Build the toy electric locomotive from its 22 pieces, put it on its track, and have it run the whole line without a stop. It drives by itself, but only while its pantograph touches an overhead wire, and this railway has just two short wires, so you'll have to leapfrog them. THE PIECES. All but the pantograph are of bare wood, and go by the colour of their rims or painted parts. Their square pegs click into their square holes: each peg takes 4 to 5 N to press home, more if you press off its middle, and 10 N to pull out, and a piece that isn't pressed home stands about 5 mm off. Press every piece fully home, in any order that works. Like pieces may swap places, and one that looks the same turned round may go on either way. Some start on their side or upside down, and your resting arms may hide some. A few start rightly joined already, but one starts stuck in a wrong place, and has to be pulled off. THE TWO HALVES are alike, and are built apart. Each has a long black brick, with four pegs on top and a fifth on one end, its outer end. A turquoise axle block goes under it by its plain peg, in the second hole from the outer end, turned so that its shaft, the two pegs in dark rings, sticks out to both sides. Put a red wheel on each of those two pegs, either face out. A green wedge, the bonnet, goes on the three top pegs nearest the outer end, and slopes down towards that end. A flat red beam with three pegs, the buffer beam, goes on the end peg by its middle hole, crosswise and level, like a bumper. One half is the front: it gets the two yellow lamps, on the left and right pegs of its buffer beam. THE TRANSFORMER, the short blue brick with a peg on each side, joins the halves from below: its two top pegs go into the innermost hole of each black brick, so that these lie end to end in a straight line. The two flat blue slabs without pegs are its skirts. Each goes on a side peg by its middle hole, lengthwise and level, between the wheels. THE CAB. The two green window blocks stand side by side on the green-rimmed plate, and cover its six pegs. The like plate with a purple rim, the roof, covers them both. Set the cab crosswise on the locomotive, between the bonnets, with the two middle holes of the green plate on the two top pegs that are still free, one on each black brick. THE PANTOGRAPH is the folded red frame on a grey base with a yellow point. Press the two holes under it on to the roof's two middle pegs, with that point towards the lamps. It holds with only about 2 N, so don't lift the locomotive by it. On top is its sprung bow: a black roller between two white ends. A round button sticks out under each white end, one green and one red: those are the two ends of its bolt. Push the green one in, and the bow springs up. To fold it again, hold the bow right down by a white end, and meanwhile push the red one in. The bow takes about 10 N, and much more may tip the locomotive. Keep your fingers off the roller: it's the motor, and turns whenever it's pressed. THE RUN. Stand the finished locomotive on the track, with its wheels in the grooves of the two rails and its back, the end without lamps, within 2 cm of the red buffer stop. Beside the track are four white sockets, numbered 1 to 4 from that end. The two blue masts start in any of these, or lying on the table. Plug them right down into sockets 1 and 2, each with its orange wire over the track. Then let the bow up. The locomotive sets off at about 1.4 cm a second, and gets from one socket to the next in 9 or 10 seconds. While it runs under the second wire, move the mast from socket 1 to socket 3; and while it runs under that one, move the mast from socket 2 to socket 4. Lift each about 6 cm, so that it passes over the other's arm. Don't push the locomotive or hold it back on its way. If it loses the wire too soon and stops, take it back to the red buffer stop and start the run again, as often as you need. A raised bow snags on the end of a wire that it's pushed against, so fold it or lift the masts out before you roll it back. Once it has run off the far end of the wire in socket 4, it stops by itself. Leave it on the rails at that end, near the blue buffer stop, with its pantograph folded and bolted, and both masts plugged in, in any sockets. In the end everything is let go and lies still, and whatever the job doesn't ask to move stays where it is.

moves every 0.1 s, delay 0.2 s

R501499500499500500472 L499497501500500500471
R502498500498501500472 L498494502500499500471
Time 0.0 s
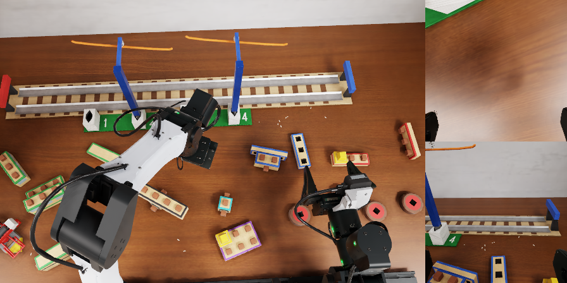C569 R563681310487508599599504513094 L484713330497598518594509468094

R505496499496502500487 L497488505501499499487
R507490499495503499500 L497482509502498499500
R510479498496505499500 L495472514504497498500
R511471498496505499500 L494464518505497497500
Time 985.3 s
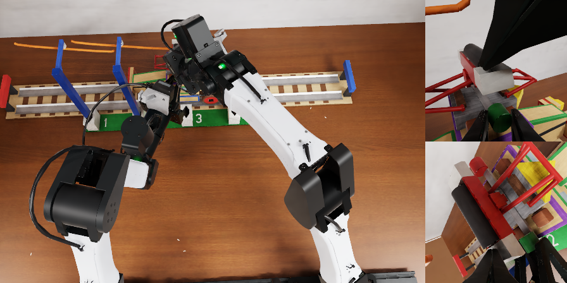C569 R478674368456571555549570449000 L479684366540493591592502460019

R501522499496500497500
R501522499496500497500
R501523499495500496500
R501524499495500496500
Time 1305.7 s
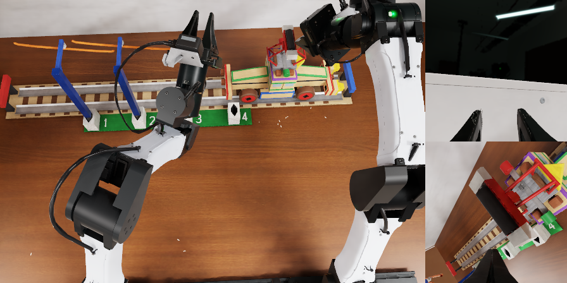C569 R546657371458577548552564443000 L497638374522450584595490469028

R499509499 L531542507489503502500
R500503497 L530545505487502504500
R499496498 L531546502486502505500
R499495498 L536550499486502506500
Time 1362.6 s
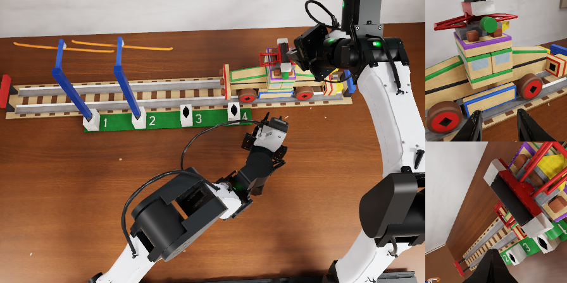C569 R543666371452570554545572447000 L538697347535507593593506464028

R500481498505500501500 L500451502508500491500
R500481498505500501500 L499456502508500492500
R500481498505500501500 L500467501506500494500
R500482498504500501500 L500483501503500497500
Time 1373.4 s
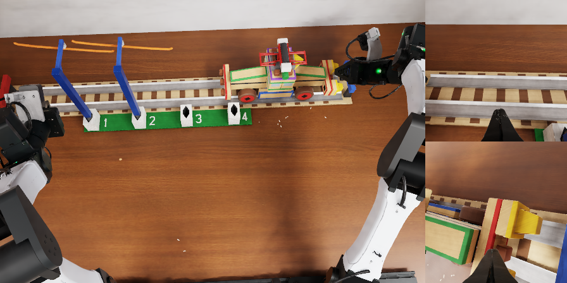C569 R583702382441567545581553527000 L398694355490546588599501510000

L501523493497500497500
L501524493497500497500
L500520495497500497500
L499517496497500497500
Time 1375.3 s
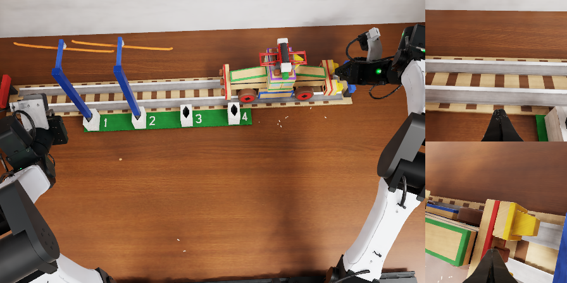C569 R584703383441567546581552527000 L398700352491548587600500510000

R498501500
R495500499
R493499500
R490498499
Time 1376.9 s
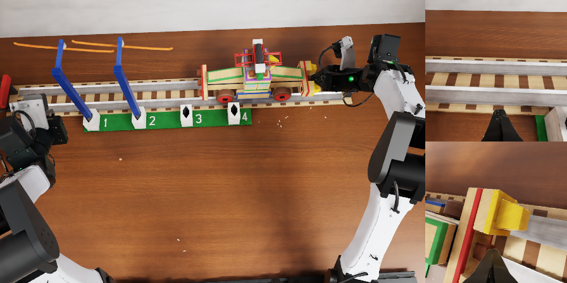C569 R568708381440566545579554528000 L398700352492548587600499510000

R468484499
R468484499502500501500
R468484499502500501500
R468484499502500501500
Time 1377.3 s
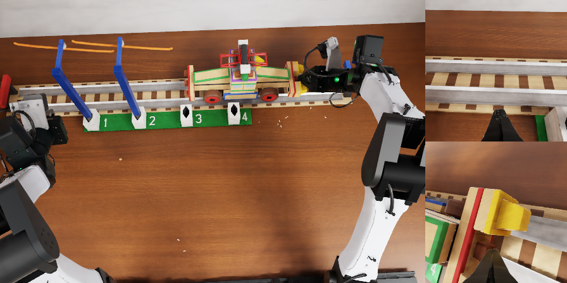C569 R559708381438565545578555529000 L398700352492548587600499510000

R467484498502500501500
R467484498502499501500
R467484498
R468484498502500501500
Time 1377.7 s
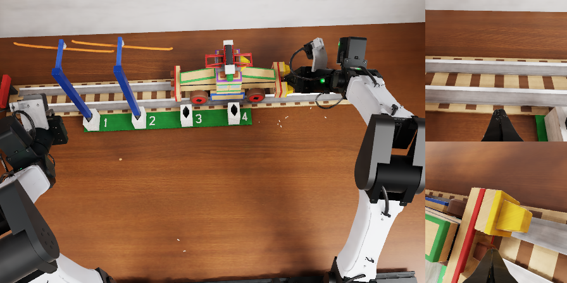C569 R549708381436563544577556532000 L398700352492548587600499510000

R468484498502500502500
R468484498
R468485498502500502500
R468484499
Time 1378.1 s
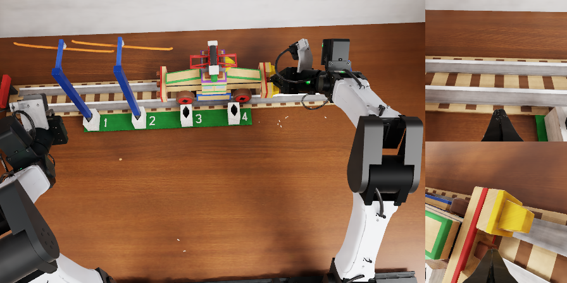C569 R540708380434561543575557535000 L398700352492548587600499510000

R468485498502500502500
R468485498
R468485498502500502500
R468485499502500502500
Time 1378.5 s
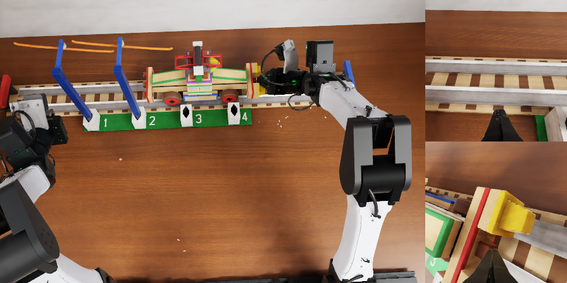C569 R530708380431559543573558537000 L398700352492548587600499510000

R468486499502500502500
R468487499502500502500
R468490498
R468492498501500501500
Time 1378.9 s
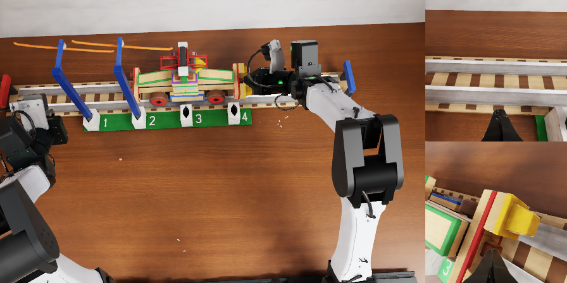C569 R521707380429556543570559540000 L398700352492548587599499510000

R469494498500500501500
R469496498500500502500
R468497499
R467499500500501502500
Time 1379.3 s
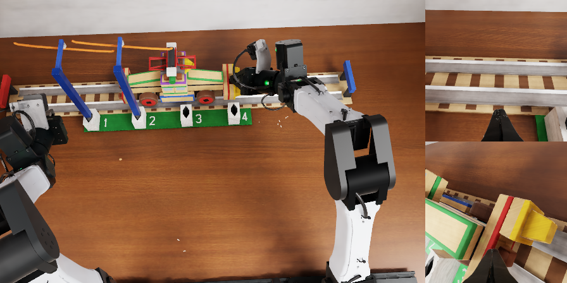C569 R512705379427553542568559543000 L398700352492548587599499510000

R467502500499501502500
R468504501499501501500
R469503502499501501500
R468503503499501501500
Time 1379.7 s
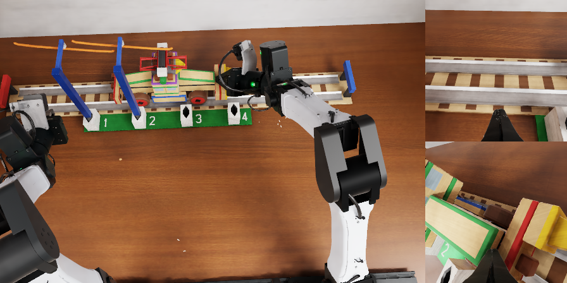C569 R502703378424550541565561546000 L398700352492548587599499510000

R466503503500501501500
R466503503
R467503503499502500500
R467503503
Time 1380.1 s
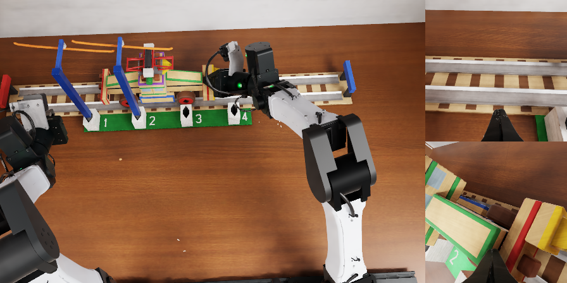C569 R493703377422548540562562548000 L398700352492548587599499510000

R467503504
R467503504499503499500
R467503504499503499500
R468503504499504499500
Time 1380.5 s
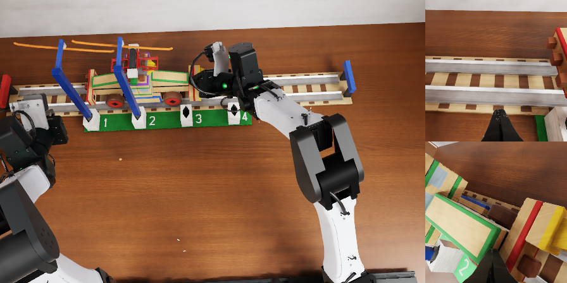C569 R484703377421547539561562549000 L398700352492548587599499510000

R468503503499504499500
R470503503499504499500
R473503503499504498500
R481503504499504498500
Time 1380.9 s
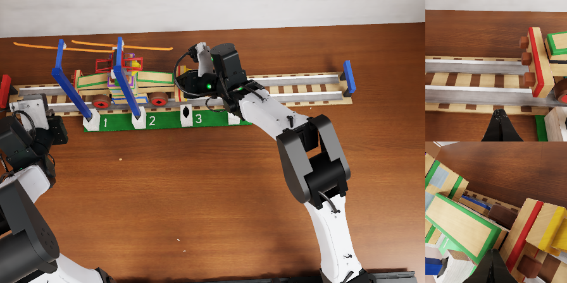C569 R475703377421547539561562549000 L398700352492548587599499510000

R483503504499504499500
R484503504499504499500
R485503504499504499500
R485503504499504499500
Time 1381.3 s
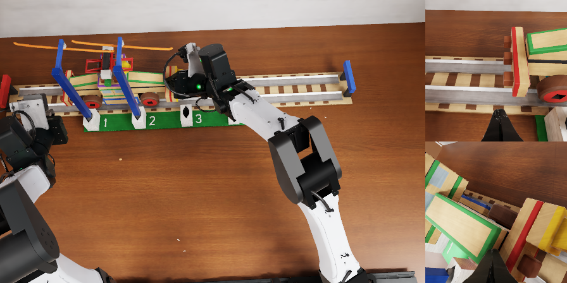C569 R469703376421547538561562549000 L398700352492548587599499510000

R486503504499504498500
R487503504499504498500
R488503503500504499500
R489503503500504499500
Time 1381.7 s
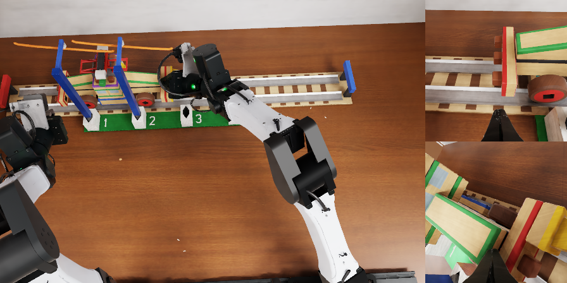C569 R466703376421547538561563548000 L398700352492548587599499510000

R490503504500503499500
R490503504500503499500
R491503503500503499500
R493502503500503499500
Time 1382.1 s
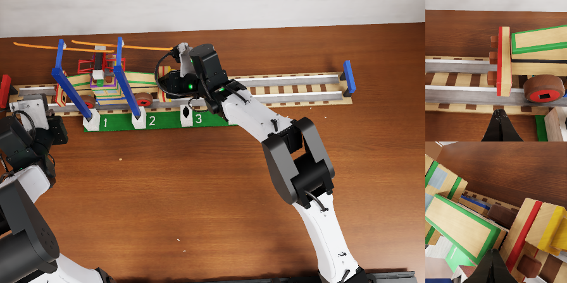C569 R465703376421547539561563548000 L398700352492548587599499510000

R494502503500503499500
R494502503500503499500
R494502503500503499500
R494502503500503499500
R494502503500503499500
R495502503500503499500
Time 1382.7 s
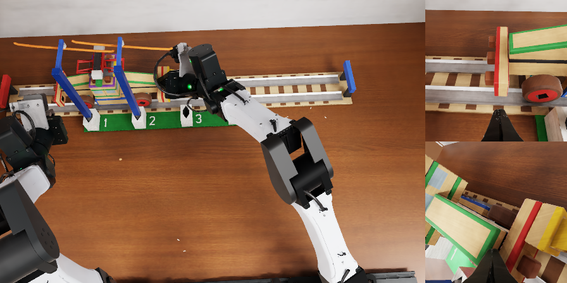C569 R464704377421547539561563548000 L398700352492548587599499510000

R497502502
R500502502
R501502502
R501502502
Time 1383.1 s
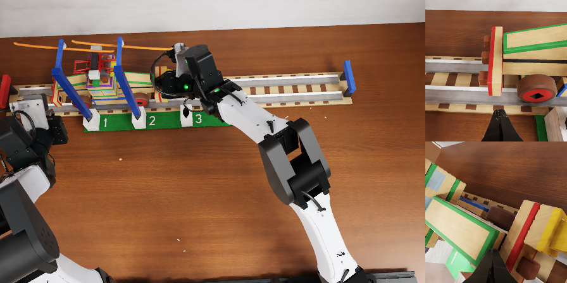C569 R462704377422547540562562547000 L398700352492548587599499510000

R501502502
R501502501
R501502501
R501502501
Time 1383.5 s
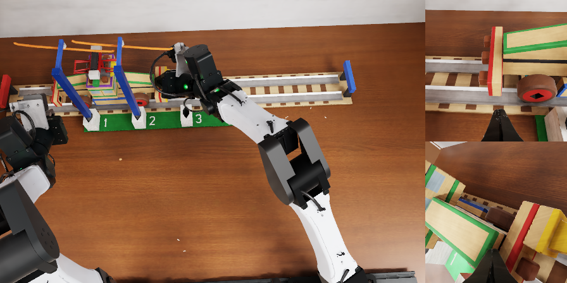C569 R462703377422548541563562547000 L398700352492548587599499510000

R501502501
R501502501
R501502500
R502499500 L502501504500502501500
R503496500 L504502508
R508492501 L506504513500505501500
R513489501 L508501519501507501500
R522486501 L509497523503508502500
R530484500 L511493525504509502500
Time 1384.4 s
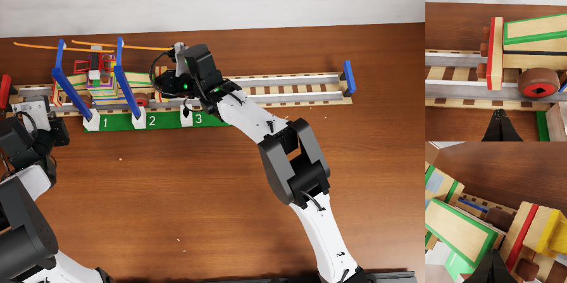C569 R463704377422548541563562547000 L398704352493550586600498510000

R544482501 L509494524504507502500
R552479503 L506494524504505502500
R547478503 L504493521503504503500
R544473501503497501500 L503493519503503502500
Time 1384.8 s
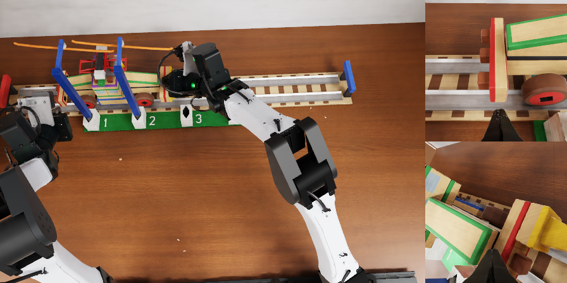C569 R470704378424550541565562544000 L400706357497550587600498505000

R539465497504495502500 L502493518503503502500
R540457497506493503500 L502494517503503502500
R533457498507494504500 L503493516503502502500
R535459496507494504500 L503492515503502502500
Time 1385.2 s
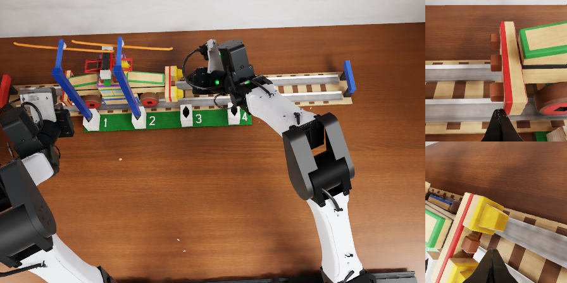C569 R485706380427555541568562539000 L400707360498549587600498504000

R537464491506494504500 L503491515503502502500
R541465490506494504500 L502492515503502502500
R534465492506495504500 L503492514503502502500
R534466489507495505500 L503492513502502502500
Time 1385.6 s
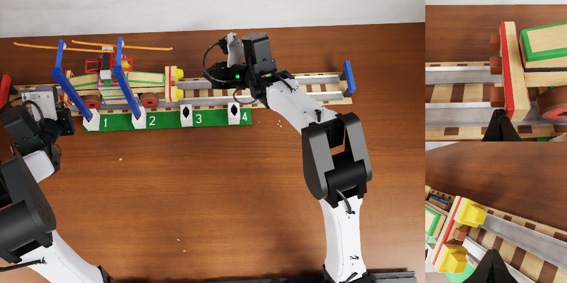C569 R497702381426554541568562540000 L400708362498549587600498503000

R535469483507495506500 L503491513502502502500
R540471481508496506500 L502491513502502502500
R533470485508496505500 L503492512502502502500
R532471482509497505500 L501492511502502502500
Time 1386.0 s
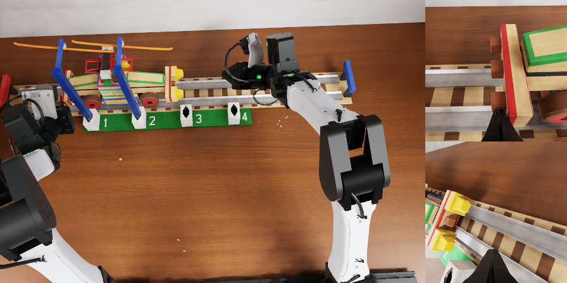C569 R509701380426553542567563539000 L400708363498549587600498503000

R531473477510496506500 L500492511502502502500
R536477472509497506500 L499492511502502502500
R530477477508497505500 L499492511502502502500
R528478474509497505500 L497492510503502502500
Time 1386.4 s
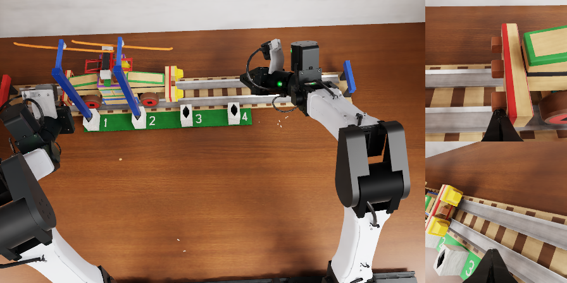C569 R521700376426550545566563540000 L400708363498549587600498503000

R526478470511497506500 L495491510503502502500
R531481465510498506500 L494492510502502502500
R525481471508498505500 L494491510503502502500
R523482469509498504500 L490490510503502502500
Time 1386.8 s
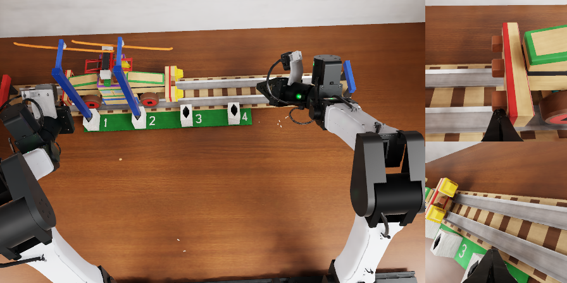C569 R531701370426546549566564540000 L399709363499549587600498503000

R522482465510497504500 L487490509503502502500
R526484460510498505500 L484489509503501503500
R521484468510498504500 L486488509503501503500
R518485465509497504500 L483488509503501503500
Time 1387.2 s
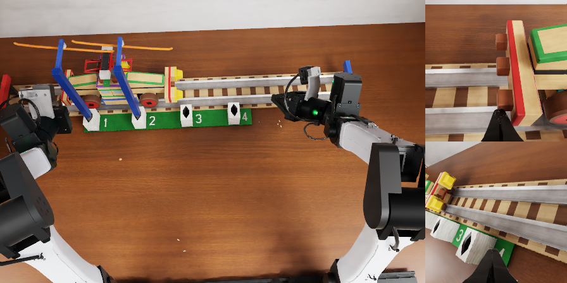C569 R541702362427542553566564540000 L397709363500549587600497502000

R516486461510497504500 L481491507502502502500
R514485464510497504500 L483493506502502502500
R509485470509497503500 L481493505502503502500
R504484475508496503500 L479492506502503502500
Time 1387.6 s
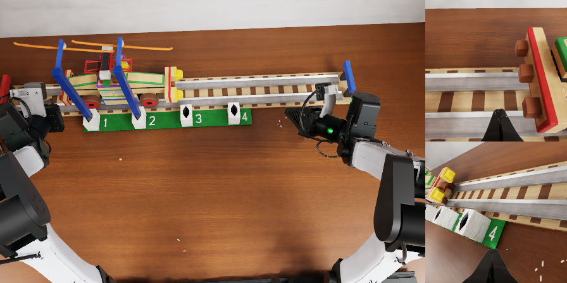C569 R548703353428538557566564540000 L392708364498549587600498503000

R501484481508496502500 L475491506502503502500
R500483486508496502500 L474491505503503502500
R498483489507496501500 L475491505503503503500
R498484489506496501500 L476492505502503502500
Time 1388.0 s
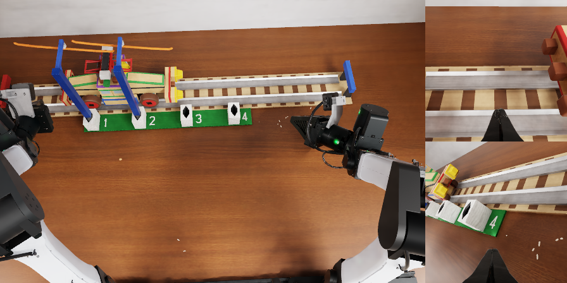C569 R551704348427536559565564541000 L385708364498549587600498504000

R499484489506496501500 L478492506502503502500
R499485489506496501500 L480490506503504503500
R499484490506496501500 L486491506503504502500
R498484490506496502500 L489492506502503502500
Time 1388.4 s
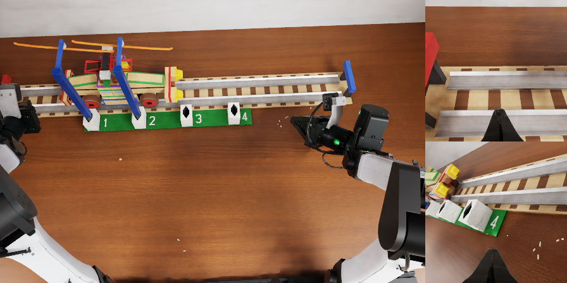C569 R551703348427536559565564542000 L377708363498549587600498504000

R499484490506497502500 L490492506502503502500
R499484490506497502500 L491492506502503502500
R499485490506497502500 L489492505502503502500
R499485490505497502500 L489492505502502502500
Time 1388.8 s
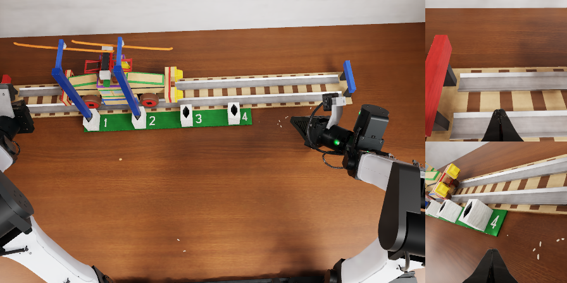C569 R551703348427536559565564542000 L373708364498549587600498503000

R499485490505497502500 L492492505502502502500
R499485490505497502500 L493493505502502502500
R499485490505497502500 L494493505502503502500
R499485490505497502500 L494493505502502502500
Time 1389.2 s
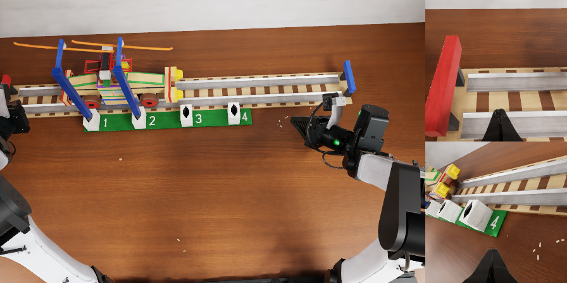C569 R551703348427535559565563543000 L371708363498549587600498503000

R499485490505497502500 L494493505502502502500
R498487492504497501500 L495492505502502502500
R498492495503497501500 L496492505502502502500
R499497497 L496492505502502502500
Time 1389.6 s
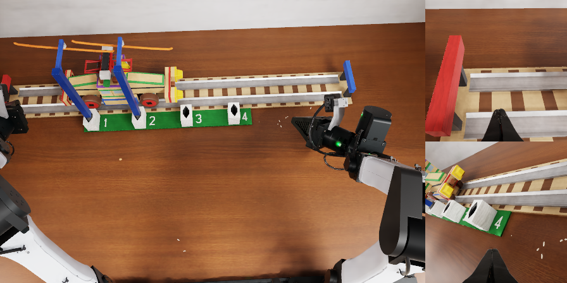C569 R551701347426533559564563544000 L370708363498548587600498503000

R500500497 L497492505502502502500
R500501498 L497492505502502502500
L497492505502502502500
L497492505502502502500
